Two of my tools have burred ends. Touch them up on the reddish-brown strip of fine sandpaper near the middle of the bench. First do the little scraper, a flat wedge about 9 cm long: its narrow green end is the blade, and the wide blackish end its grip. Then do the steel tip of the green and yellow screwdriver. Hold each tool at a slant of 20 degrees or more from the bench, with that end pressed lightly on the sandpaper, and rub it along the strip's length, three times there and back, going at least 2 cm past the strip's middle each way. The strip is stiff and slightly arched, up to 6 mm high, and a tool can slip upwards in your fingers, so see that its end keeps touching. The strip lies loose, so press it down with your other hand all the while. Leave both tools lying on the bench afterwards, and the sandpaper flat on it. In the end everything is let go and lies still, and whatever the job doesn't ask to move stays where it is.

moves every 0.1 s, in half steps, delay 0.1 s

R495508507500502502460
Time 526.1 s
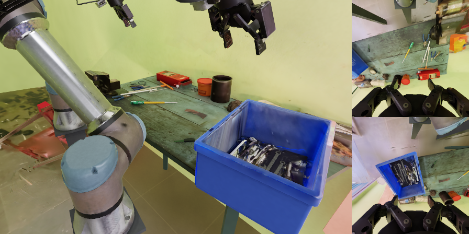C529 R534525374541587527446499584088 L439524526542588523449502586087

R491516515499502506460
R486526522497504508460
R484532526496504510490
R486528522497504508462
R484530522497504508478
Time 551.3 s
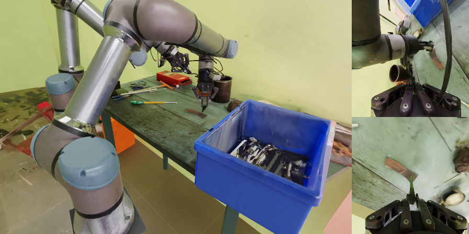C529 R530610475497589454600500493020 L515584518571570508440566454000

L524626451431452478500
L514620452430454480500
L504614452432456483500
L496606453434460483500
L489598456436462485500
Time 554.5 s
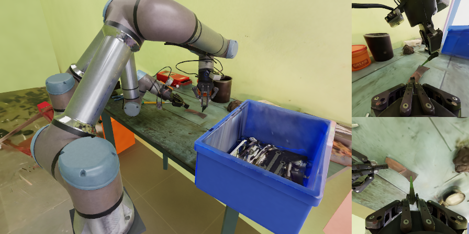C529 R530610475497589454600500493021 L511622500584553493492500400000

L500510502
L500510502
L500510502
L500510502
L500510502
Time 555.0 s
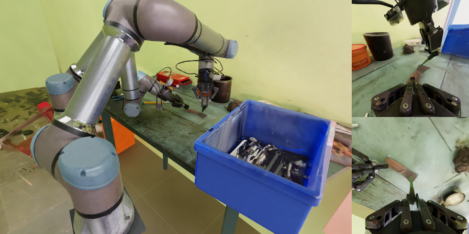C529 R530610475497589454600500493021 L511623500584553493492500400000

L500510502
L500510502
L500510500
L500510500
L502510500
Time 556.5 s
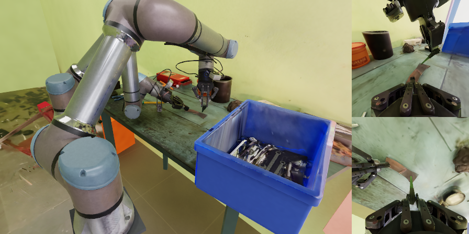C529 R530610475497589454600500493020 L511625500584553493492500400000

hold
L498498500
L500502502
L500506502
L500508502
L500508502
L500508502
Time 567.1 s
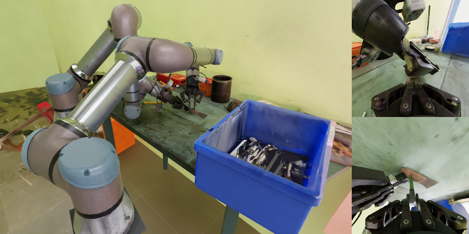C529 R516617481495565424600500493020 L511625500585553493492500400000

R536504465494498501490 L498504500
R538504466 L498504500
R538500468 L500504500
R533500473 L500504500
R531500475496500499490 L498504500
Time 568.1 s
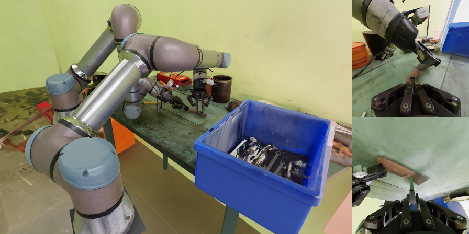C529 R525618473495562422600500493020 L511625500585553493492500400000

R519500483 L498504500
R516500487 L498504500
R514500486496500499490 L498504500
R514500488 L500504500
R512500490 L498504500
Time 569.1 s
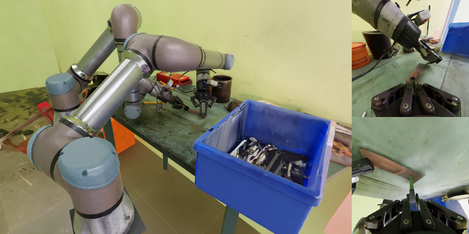C529 R528618470495560420600500493020 L511625500585553493492500400000

R502474498 L500504500
R502478498 L498504500
R502482500 L498504500
R502486500 L498504502
R502492500 L498504500
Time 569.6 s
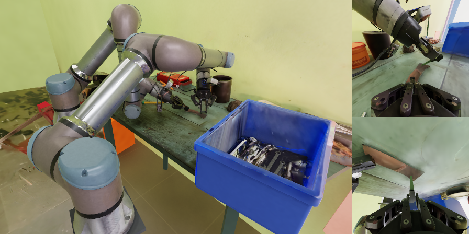C529 R528615470495560420600500493020 L511625500585553493492500400000

R502494500 L498504500
R502496500 L500504500
L500504500
L498504500
L498504500
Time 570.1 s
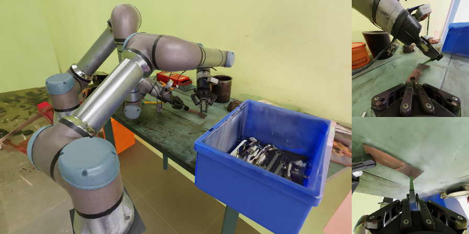C529 R529614470495560420600500493020 L511625500585553493492500400000

L498504500
L498504500
L498504500
R498502500 L498504500
R492504499504500501490 L500504500
R486508500510502500490 L500504500
R476514496518502499490 L498504500
R464520494527502498490 L498504500
R453524488535502500490 L498504500
R444528481541502499490 L498504500
R436528473545502497490 L500504500
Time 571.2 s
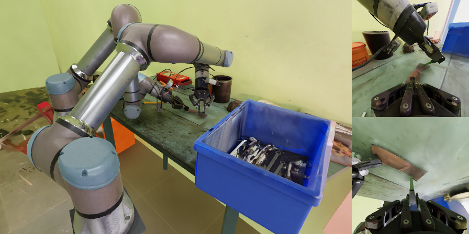C529 R524617469495569428600500492020 L511625500585553493492500400000

R429530466549500498490 L498504500
R422528459549500498490 L500504500
R418526454547498498490 L498504500
R421524452545498497490 L498504500
R425522453541496497490 L498504500
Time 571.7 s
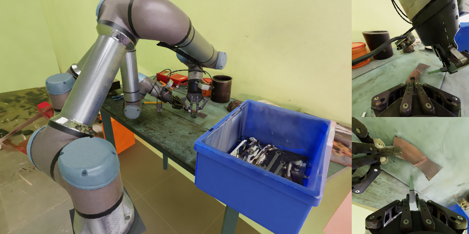C529 R514621464496585448600500492020 L511625500585553493492500400000

R436518459533496497490 L498504500
R451514467525498498490 L500504500
R467508478516498499490 L500504500
R480506487508500499490 L498504500
R489504492 L498504500
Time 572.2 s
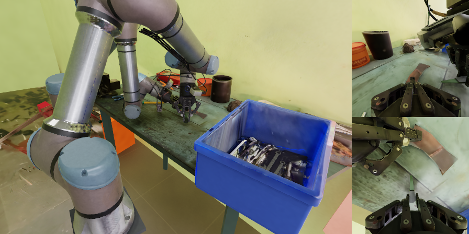C529 R506622459498592460600500493020 L511625500585553493492500400000

R495504495 L498504500
R496502497 L498504500
R496502497 L498504500
L500504500
L498504500
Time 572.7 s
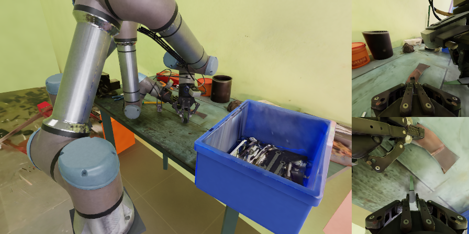C529 R505623459498592461600500493021 L511625500585553493492500400000

L500504500
R500502502 L498498500
R500504502 L498492500
R502506502 L498486500
R502508502 L498482500
R500508500 L500478500
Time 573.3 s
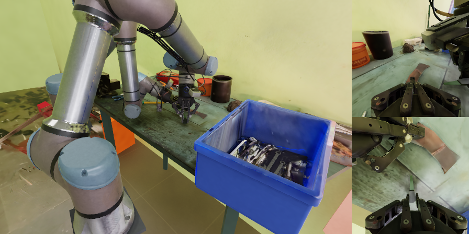C529 R505623458498592461600500493020 L511624500584553493492500400000

R500508500 L500478500
R500508500 L500480500
R500508500 L500482500
R500508500 L500484500
R500506500 L500484500
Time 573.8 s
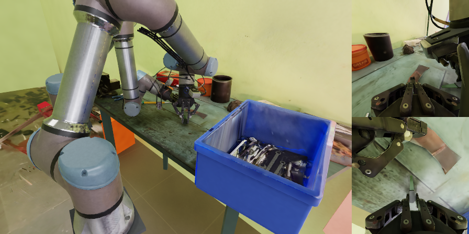C529 R505624459498592461600500493020 L511622500584553493492500400000

R500506500 L500486500
R500506500 L500488500
R500506500 L500488500
R500506500 L500490500
R500504500 L500490500
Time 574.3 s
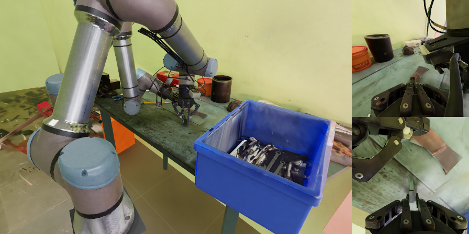C529 R505625459498592461600500493020 L511620500584553493492500400000

R500504500 L500490500
L500490500
R500504500 L500492500
R500504500 L500494500
R500506500
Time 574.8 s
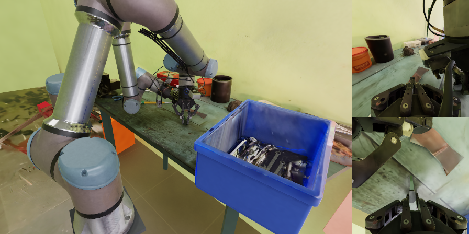C529 R505625459497592461600500493020 L511619500584553493492500400000

R500506500
R500506498
R500504498
hold
hold
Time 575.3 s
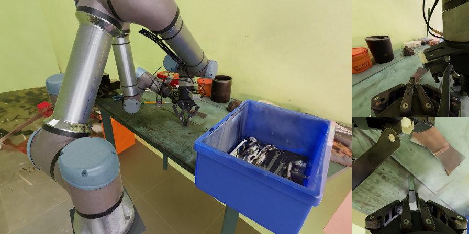C529 R505626459497592461600500493020 L511618500584553493492500400000

hold
hold
R500500500500498500522 L492494509
R500500500500500500522 L487488516501500504500
R500500500500500500522 L480480523501500506500
R500500500500500500522 L477476527501500508500
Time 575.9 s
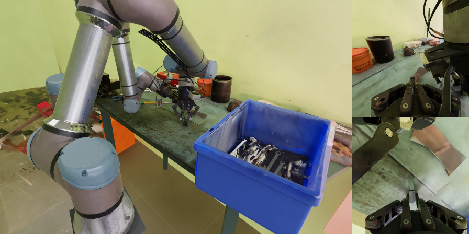C529 R505626458498592461600500494021 L510617501584554494492500400000

R500496500502500500521 L477474529501500508500
R500492500502500500505 L479472529500500510500
R500488502 L479470531500500510500
R500482502 L481468531500500510500
R500482502 L481466531500502510500
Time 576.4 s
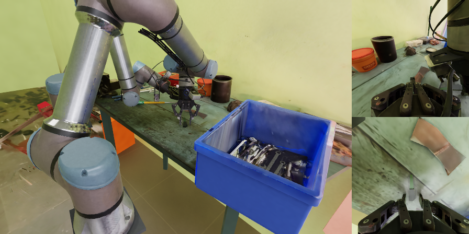C529 R505626458498592461600500494042 L507613505581558494492500400000

R500480502 L481466531500502510500
R500480502 L481466531500502510500
R502458502 L478442549501500516500
R502438502 L477418567502500523500
R502416502 L480392582504500527500
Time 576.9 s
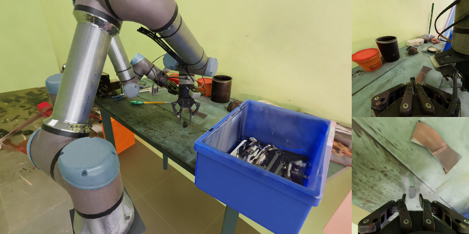C529 R505622458497592461600500494042 L504607511577564494492500400000

R502404502 L483376590503500531500
R500396502 L488364593503500533500
R500394502 L494358594502500535500
R500416502 L499378579501500529500
R500442502 L500400561500500522500
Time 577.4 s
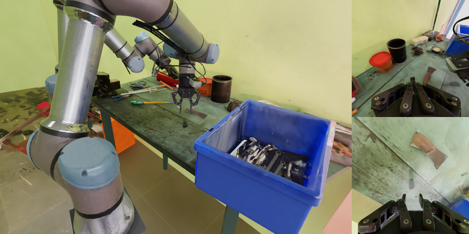C529 R505608458497592461600500494042 L502589524565576495492500400000

R500464502 L500422547501500518500
R500480502 L502438537502500514500
R500490502 L505448531500500512500
R500494502 L505452529500500510500
R500496502 L506456527500500510500
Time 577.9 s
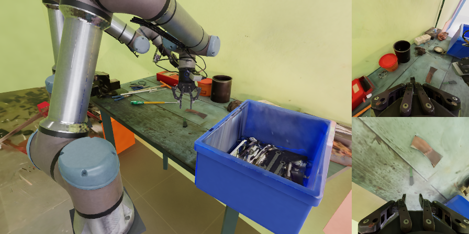C529 R505604458497592461600500494042 L503579531558581495492500400000

L506456527500500510500
L506456527502500511500
L506456527502500511500
L505456529502500511500
L505456529500500510500
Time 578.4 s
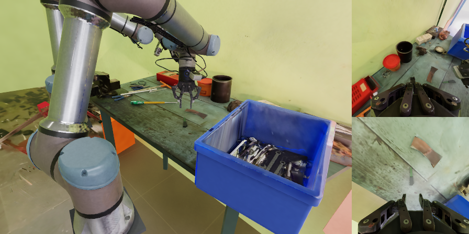C529 R505604459497592462600500494042 L503572534553584496492500400000

L506456527501500508500
L506458525501500508500
L505466521501500506500
L505470521501500506500
L503474519501500506500
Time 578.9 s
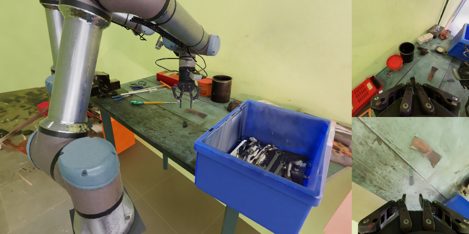C529 R505604459497592462600500493042 L504566538550587496492500400000

L503476519501500506500
L503478517501500506500
L503478517501500506500
L504480515501500506500
L504482515
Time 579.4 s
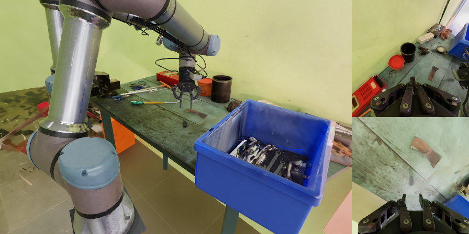C529 R505604459498592462600500493042 L504563540547588497492500400000

L504484513
L504486513499502504500
L504488511
L502488511
L503490509499500504500
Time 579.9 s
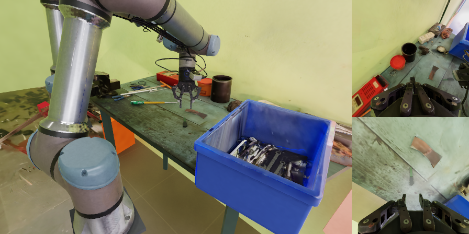C529 R505604459497592462600500493042 L505560542545589497492500400000

L503490507
L503492507
L503494507
L503494507
L503494507
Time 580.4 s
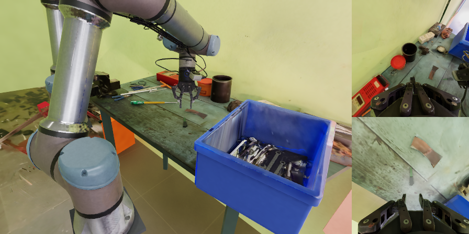C529 R505604459497592462600500493042 L505559543544590496492500400000

L501494506502500502500
L501494506
L501494506
L503494507
L503494507500500502500
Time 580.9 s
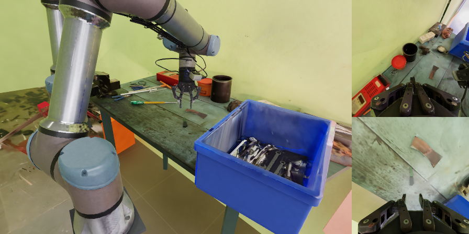C529 R505604458497592462600500493042 L505558543543590497492500400000

L503494507
L503496507
L501498504
hold
hold
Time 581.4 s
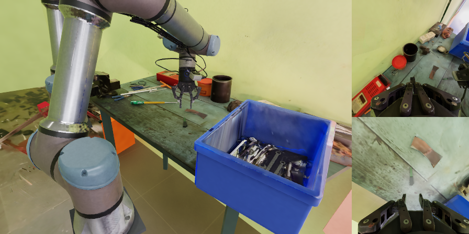C529 R505604458497592462600500493042 L505557544543590497492500400000

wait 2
R502500502
R501502508499502496500
R499504516499506492500
R498508526500512486500
R496512538503518480500
R494516548504524474500
R492518560507528469500
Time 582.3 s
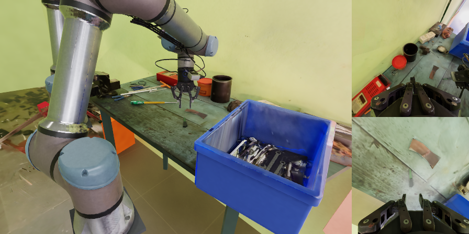C529 R505605461500592461599495489042 L505557544543590497492500400000

R488522569508532463500
R485524579511538459500
R479526588515542456500
R474526595518546454500
R469528602522548451500
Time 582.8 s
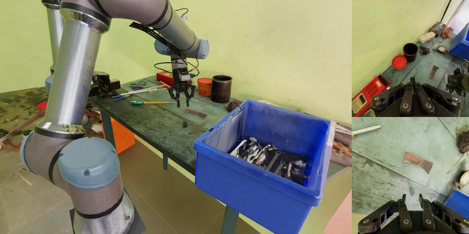C529 R502609473513593465592476469042 L505557544543590497492500400000

R462528605527550450500
R457528610531552450500
R451528611535554451500
R445526612538554452500
R438526613542556454500
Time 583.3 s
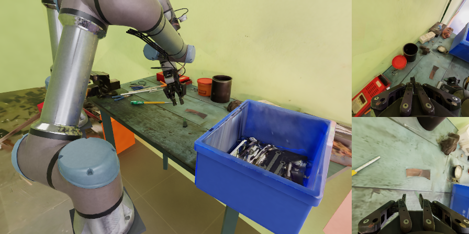C529 R496613489529592473572461442042 L505557544543590497492500400000

R433524612546556455500
R427524609550554458500
R424522605551552462500
R420520600553550464500
R421518594552548468500
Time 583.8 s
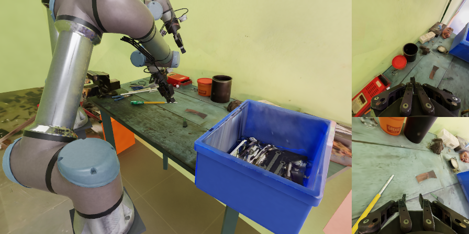C529 R486617505543589485543465417042 L505557544543590497492500400000

R421516586551546472500
R424514579551544476500
R427514571548540480500
R431512561543534483500
R438510555539530486500
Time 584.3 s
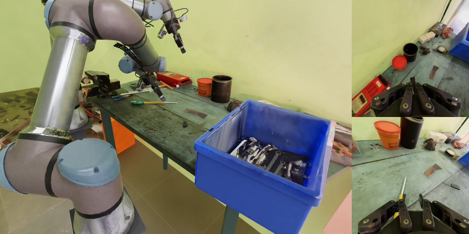C529 R474619517553585496518484403042 L505557544543590497492500400000

R446508544534524489500
R458506535528520492500
R469504525519514495500
R481502517513510496500
R490500511509506497500
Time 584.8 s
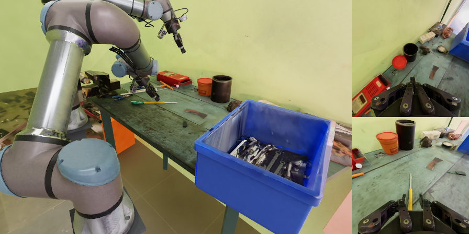C529 R467620522557582502507498400042 L505557544543590497492500400000

R495500505
R497500504
hold
hold
hold
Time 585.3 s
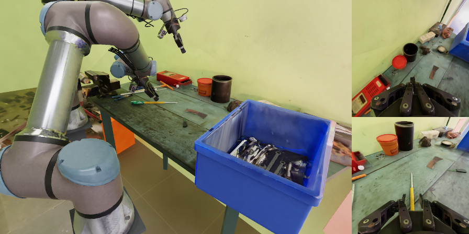C529 R467620523557582503506500400042 L505557544543590497492500400000

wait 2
R498504500
R496508499
R496512499
R494512501
R496514501
R496512501
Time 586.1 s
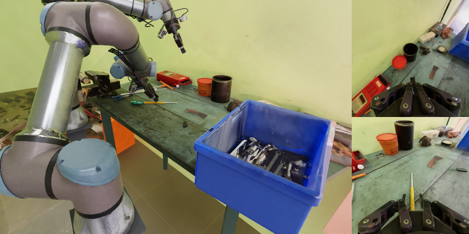C529 R466622523558582503506500400042 L505557544543590497492500400000

R496512501
R496510501
R496508501500498500500
R496508501
R496508501
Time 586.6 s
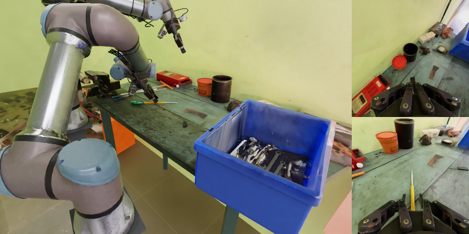C529 R466623523557582504506500400042 L505557544543590497492500400000

R496508499
R496508499
R496508499
R498508502
R498508502
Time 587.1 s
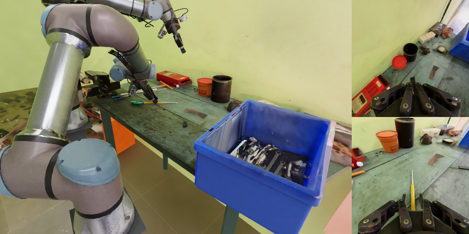C529 R465625523557582504506500400042 L505557544543590497492500400000

R498508502
R496506501
R498504502
hold
hold
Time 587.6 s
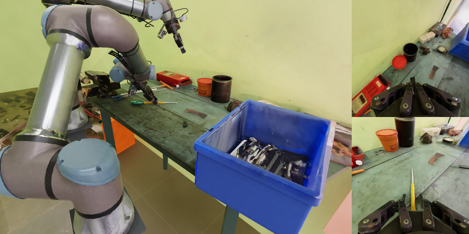C529 R465626523557582504506500400042 L505557544543590497492500400000

hold
hold
R500498502500500500460
R500498502500500500460
R500498502500500500460
hold
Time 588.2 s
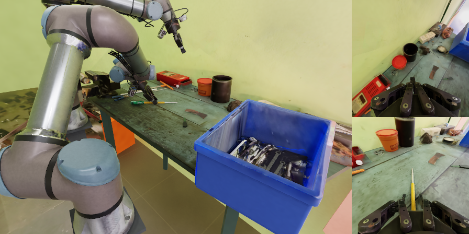C529 R465626524557582504506500400034 L505557544543590497492500400000

R500500500500500500466
R500500498500500500482
R500500498500500500489
R500500498500500500490
R500500498500500500490
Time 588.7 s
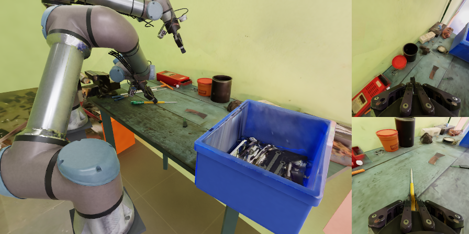C529 R465626524558582504506500400011 L505557544543590497492500400000

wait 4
R500486500
R500470500
R500444500
R500418502
R499400504
R500390502
R500412502
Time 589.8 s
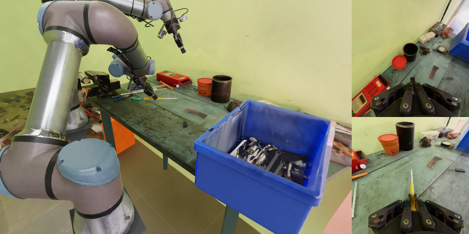C529 R464616523558582503506500400011 L505557544543590497492500400000

R500436502
R500462502
R500478502
R500486502
R500490502
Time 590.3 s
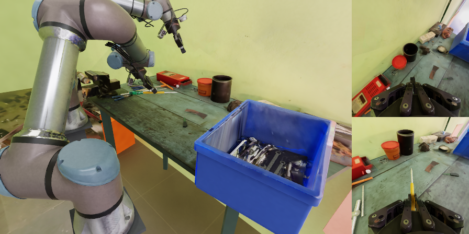C529 R465609523558582503506500400011 L505557544543590497492500400000

R500494502
R500496502
hold
hold
hold
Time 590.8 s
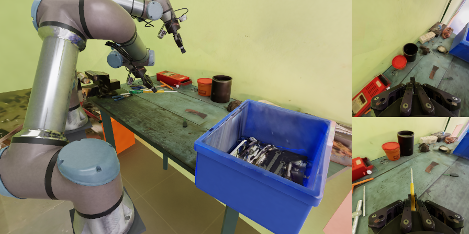C529 R464608524557582504506500400011 L505557544543590497492500400000

hold
R502502498498498502490
R509502495496496501490
R520502491491494505490
R535500484485490506490
R551500474478484509490
R564500466472480510490
R578498458467474513490
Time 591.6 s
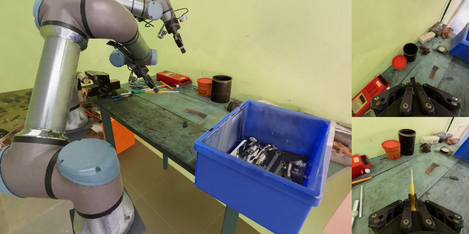C529 R469608522555584501512494401011 L505557544543590497492500400000

R587498450463470516490
R597496441460466520490
R602496434460462524490
R608496427457458525490
R611494419457454529490
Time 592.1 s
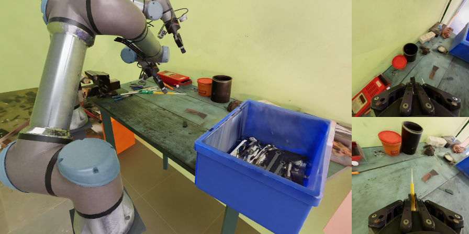C529 R481607515548587494528478406011 L505557544543590497492500400000

R612492413458452532490
R613490407460450536490
R610490403461448538490
R606488398465446541490
R603488395469446541490
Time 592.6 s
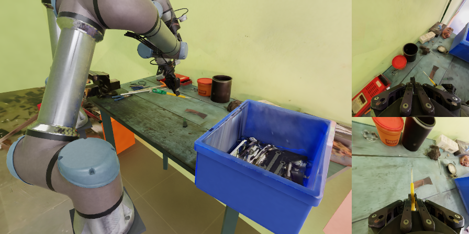C529 R500606501534593484557466425011 L505557544543590497492500400000

R597486394472444544490
R590486395475444542490
R582484396479446543490
R576484399483448542490
R569484402487450540490
